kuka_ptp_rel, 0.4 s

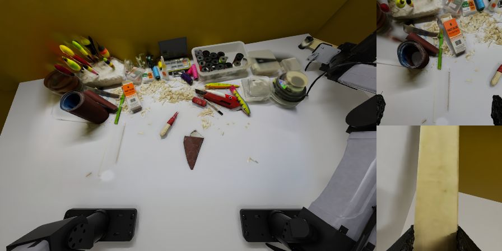R joints -33 164 132 17 6 -96, 620 -667 56, 75 -61 -27, 29 -7 95, 32. L joints 12 76 98 -83 6 10, 275 293 319, 48 0 -88, 0 -100 0, 94. Camera 158 0 396, 34 0 -94, 0 -100 0

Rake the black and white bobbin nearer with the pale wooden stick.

R: PTP_REL {A1 1.01, A2 -6.48, A3 -8.56, A4 -0.41, A5 -4.95, A6 -5.22}
R: GRIP(0.0)
